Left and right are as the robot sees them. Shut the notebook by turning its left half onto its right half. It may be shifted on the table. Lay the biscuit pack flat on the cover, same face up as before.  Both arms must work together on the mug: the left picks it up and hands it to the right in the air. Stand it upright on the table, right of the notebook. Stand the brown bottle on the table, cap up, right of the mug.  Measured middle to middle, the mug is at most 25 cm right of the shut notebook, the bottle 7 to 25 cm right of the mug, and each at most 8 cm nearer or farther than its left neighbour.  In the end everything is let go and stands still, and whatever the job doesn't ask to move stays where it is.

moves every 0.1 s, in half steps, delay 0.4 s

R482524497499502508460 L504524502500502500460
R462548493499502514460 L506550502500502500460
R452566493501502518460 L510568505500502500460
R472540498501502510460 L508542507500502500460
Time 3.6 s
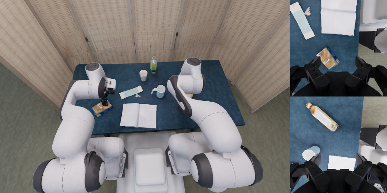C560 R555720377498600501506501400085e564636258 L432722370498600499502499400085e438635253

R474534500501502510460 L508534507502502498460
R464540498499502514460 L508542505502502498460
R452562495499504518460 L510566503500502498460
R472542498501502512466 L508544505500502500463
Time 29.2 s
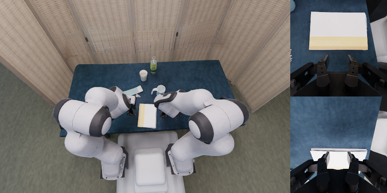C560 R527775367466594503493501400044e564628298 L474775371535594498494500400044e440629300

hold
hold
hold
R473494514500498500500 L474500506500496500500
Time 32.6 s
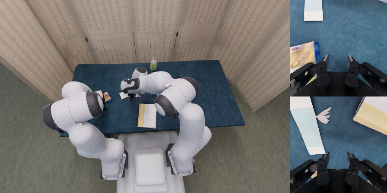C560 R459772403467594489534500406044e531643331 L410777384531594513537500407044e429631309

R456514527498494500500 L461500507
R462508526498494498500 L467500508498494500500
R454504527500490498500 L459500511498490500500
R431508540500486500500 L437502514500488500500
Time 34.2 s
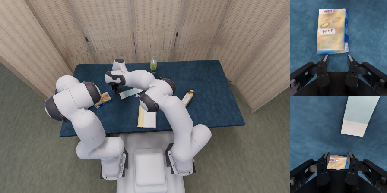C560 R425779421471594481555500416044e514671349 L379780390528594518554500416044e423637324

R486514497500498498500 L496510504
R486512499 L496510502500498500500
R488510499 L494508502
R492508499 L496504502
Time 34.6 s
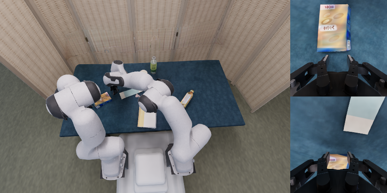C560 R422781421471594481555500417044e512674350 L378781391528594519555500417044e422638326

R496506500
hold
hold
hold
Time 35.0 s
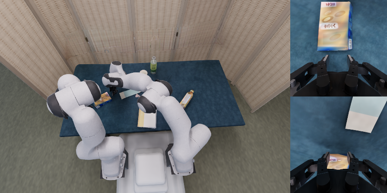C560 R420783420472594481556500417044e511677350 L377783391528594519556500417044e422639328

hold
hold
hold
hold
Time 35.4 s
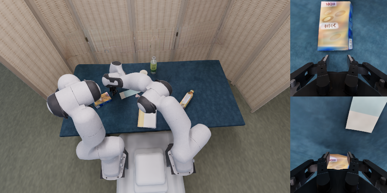C560 R420783420472594481556500417044e510677350 L377783391528594519556500417044e422640328

R496510502 L498510500
R492518503500498500500 L496518502500498500500
R490526501 L498528504
R490526499 L502526506
R494512498 L502516504
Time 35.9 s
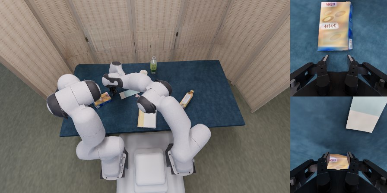C560 R420784420472594481556500417044e510678350 L377783391528594519556500417044e421640329

R492508497 L504510504
R490508495 L506508506
R492508495 L506508504
R492506495 L504506506
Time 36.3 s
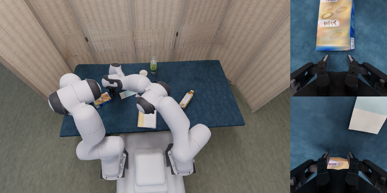C560 R418789420473594481557500418044e509682351 L377788392528594519557499418044e421642332

R492500495 L506500506
R490498495 L508500507
R488500493 L510500505
R490500495 L508500505
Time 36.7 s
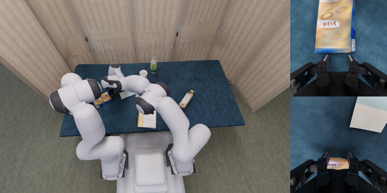C560 R417790419473594481557500418044e508683351 L378790393528594519557500418044e421643333

R490500493 L512500507
R492500495 L510500505
R492500495 L508500505
R492500495 L508500503
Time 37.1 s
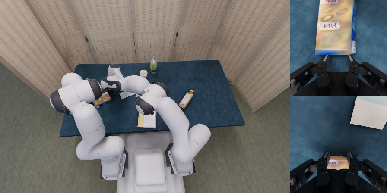C560 R415790418472594481557500418044e507683350 L379790394528594519557500418044e421643333

R492500495 L508500503
R492500495 L508500503
R492500495 L510500503
R492500495 L508500503
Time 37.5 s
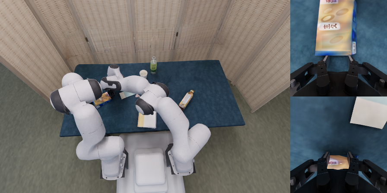C560 R415790418473594481556500417044e507683350 L379790394528594519557500418044e421643333

R492500495 L508500503
R492500495 L508500503
R492500495 L508500503
R494500496 L508500503
R494500496 L508500503
R494500496 L508500503
R492494495 L510492505
R492486495 L510486505
R494472494 L512470503
R499460490 L516462499
R507454484 L524454496
R513454483 L530454494
R507472484 L524472496
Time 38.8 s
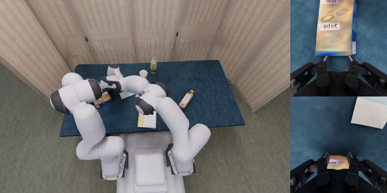C560 R415788419473594482556500417044e508681350 L379788394527594519557500418044e422642331

R497490490 L514488499
R491502491 L508502501
R490500493 L508500503
R490494495 L508496505
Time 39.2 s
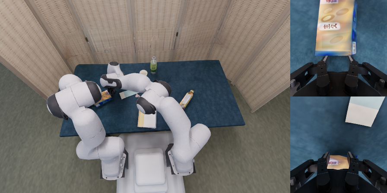C560 R418779418473595482556500417044e509676348 L382779393527594520557501418044e423638325

R490496493 L508498505
R492496493 L510498503
R492496493 L510498503
R492496493 L510498503
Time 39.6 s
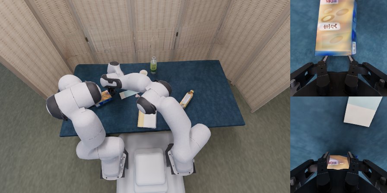C560 R418780418473595481556500417044e510674348 L382780393527594519557500418044e424637324

R492496493 L510498503
R492496493 L510498503
R492496493 L510498503
R492496493 L510498503
R509492485498502502500 L524494500500504498500
R528488476498506502500 L540488495500508498500
R550486467498510504500 L559488490500510498500
R557490462500510504500 L565490486500512498500
R540496469500508504500 L551496489500508500500
R538496470500508502500 L549498491500508500500
R544496467500510502500 L555496490500510500500
R559496462500512502500 L569496487500514498500
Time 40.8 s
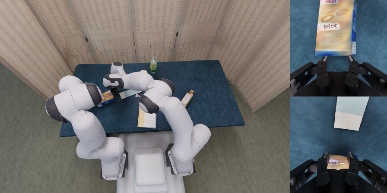C560 R428779413472594482551499414044e514666345 L391778391529594518552500415044e425635320

R559494462502510504500 L569496485500512498500
R555494462500510504500 L565496484500512498500
R555496462500512504500 L567496486500512498500
R532494474500506502500 L547496491500508500500
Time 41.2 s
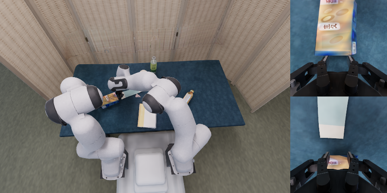C560 R439779408471595485545499411044e520657341 L400778389529594515546500411044e427633316

R530494474500506502500 L545498491500508500500
R538496470500510502500 L553498489500510498500
R561496460500512502500 L573498485500514498500
R536494472502506502500 L551496489500508498500
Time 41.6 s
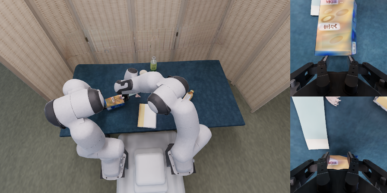C560 R450779403470594487539500408044e525649337 L410778386531594513540500408044e429632313

R528492476500506504500 L545496491500506500500
R538496472500510504500 L553496491500510498500
R563496462500512502500 L577498485500514498500
R534492474502506502500 L551498489500508498500
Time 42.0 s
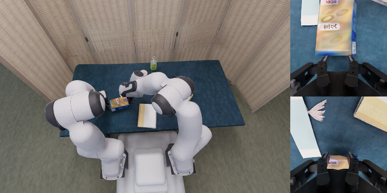C560 R462778397469594489532500405044e531644332 L421779383531594511533500406044e431631310

R526492476500506502500 L543498489500506498500
R536498470500510502500 L553496489500510498500
R563498462500512502500 L577496483498514498500
R534492476502506502500 L551496489500508500500
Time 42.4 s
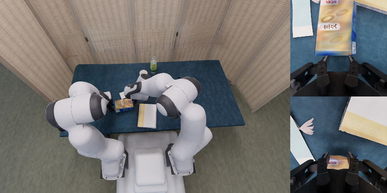C560 R472778393468594491526500403044e535639328 L430779381532594509526500404044e433630307

R526492478500506502500 L543496491500506498500
R534496472500508502500 L553496489500510498500
R561496460500512502500 L579498483498514498500
R561492464502512502500 L579498483500512500500
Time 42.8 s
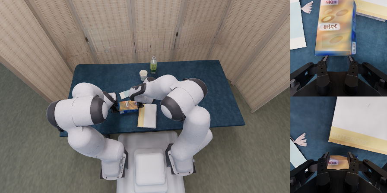C560 R482779387467594493519500402044e540636324 L440778379533594507520500402044e435630306

R550492465502510502500 L571496485500512498500
R550494465500510502500 L569496483500512498500
R552494465500510502500 L573496483498512498500
R554492466500510502500 L575496485500512498500
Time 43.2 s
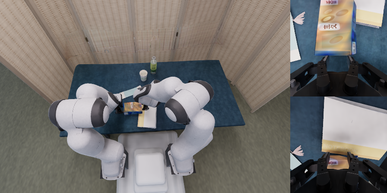C560 R492779383467594496512500401044e543634319 L449778377533594505513500401044e436629304

R552494465502510502500 L573496485500512498500
R552494465502512502500 L573498485500512498500
R552496465500512502500 L575500485498514498500
R550496469500510502500 L571502487498512500500
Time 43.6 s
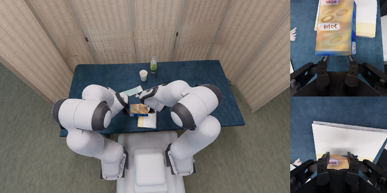C560 R505779376467594498504500400044e549631312 L461778374533594502505500400044e439629304

R527516484500506504500 L549522491498506500500
R505534492 L526540496
R490536499 L512538499
R490520503 L512520503
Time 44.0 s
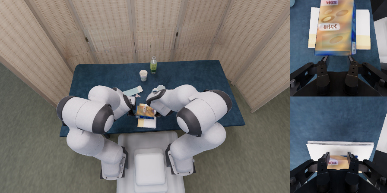C560 R519779368467595502494500400044e553629307 L476779371534594498495500400044e443630305

R492502503 L512502503
R490504499 L510504499
R490504499 L510506499
R490504501 L510506501
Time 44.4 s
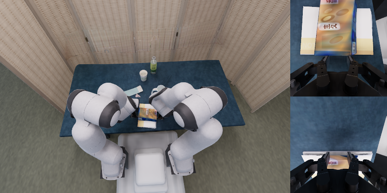C560 R521785367467594502493500400044e550630312 L478785370533594498495500400044e447632311

R490500501 L510502501
R490500501 L510500501
R498500500 L502500500
R506502500 L494500502
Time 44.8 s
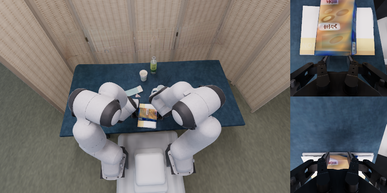C560 R521786367467594502493500400044e550631313 L478787370533594498495500400044e448632313

R518496499 L484494503
R528490498 L474490504
R526474496 L472474504
R518464493 L478464501
